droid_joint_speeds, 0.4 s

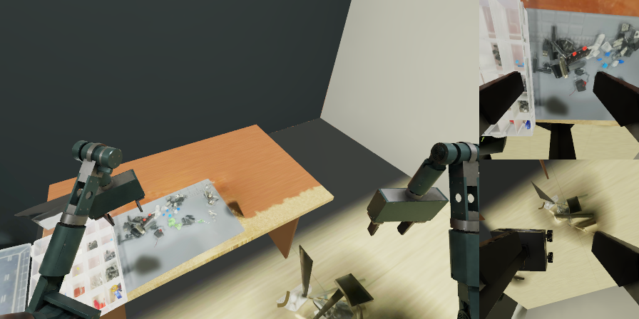R joints -70 72 100 -112 18 134 -5, 472 -423 139, -1 -1 -100, 3 -100 1, 80. L joints -112 -97 106 -104 4 122 -49, 539 362 118, 10 3 -99, 56 -83 3, 80. Torso joints 56. Base. Camera 109 1 725, 75 0 -66, 0 -100 0

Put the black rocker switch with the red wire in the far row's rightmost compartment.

[0.00, 0.00, 0.00, 0.00, 0.00, 0.00, 0.00, 0.00, -0.01, 0.30, 0.52, 0.19, -0.52, -0.34, 0.97, 0.00, 0.000, 0.000, 0.000, 0.000]
